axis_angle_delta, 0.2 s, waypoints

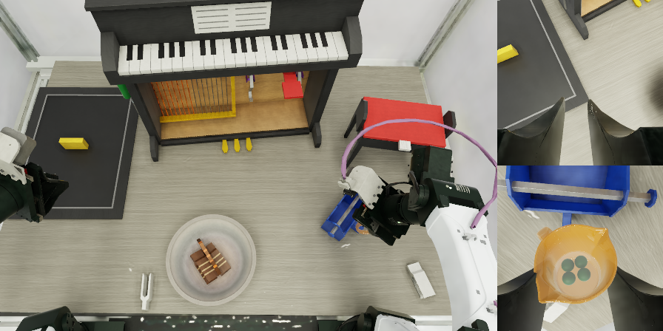R 229 -338 92, 25 25 -93, 83 -55 8, 56. L 258 289 247, 79 -36 -50, -41 -91 0, 26. Camera 12 -44 826, 43 -2 -90, 0 -100 2

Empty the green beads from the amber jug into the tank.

right position: -0.8 -0.5 -1.3; rotation: -0.72 0.63 -0.29 4.8; gripper: 1.5
left rotation: 0.45 -0.80 -0.41 0.1; gripper: 2.6
